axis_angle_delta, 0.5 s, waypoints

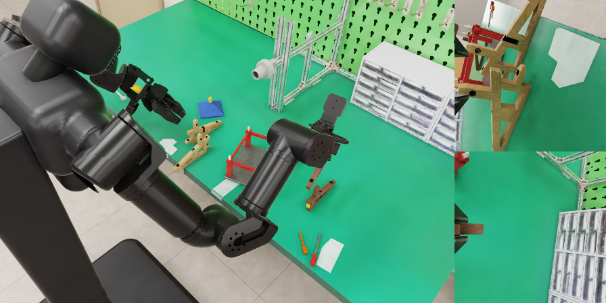R 602 -355 218, 74 18 -64, 23 -97 -1, 14. L 431 144 111, 31 -78 -54, 86 47 -18, 40. Camera -202 -740 1057, 49 49 -72, 72 -70 1

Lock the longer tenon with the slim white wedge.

right position: -3.3 14.0 0.5; rotation: -0.04 -0.06 1.00 25.4; gripper: 0.0
left position: -0.9 7.4 -0.6; rotation: 0.01 0.39 0.92 31.6
